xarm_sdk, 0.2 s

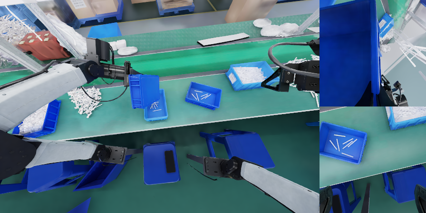R 274 -359 311, 46 -1 -89, -1 -100 1, 98. L 351 111 233, 23 -89 -40, 71 -13 69, 4. Camera 57 -7 562, 41 9 -91, 10 -99 -5
right.set_servo_cartesian([274.2, -358.9, 311.1, 179.4, -27.4, -0.2])
right.set_gripper_position(850)
left.set_servo_cartesian([351.1, 110.9, 232.9, 119.7, 36.9, 33.1])
left.set_gripper_position(34)

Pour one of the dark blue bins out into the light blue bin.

left.set_servo_cartesian([336.8, 133.7, 237.8, 133.7, 18.0, 43.7])
left.set_gripper_position(0)
